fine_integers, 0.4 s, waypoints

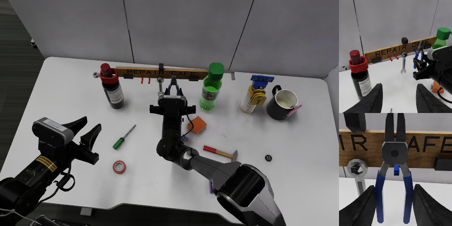R 465 36 173, 98 8 -19, 9 -100 2, 37. L 243 217 343, 88 -34 -34, -36 -93 1, 36. Camera -4 -7 938, 46 5 -89, 12 -99 0
46468,3593,17348,-23850,-1193,-19734,3740,24329,21652,34326,23632,-4309,16644,3594

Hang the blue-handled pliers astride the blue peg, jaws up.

46913,3608,17226,-23897,-1181,-19740,2652,24326,21653,34323,23626,-4294,16624,3592
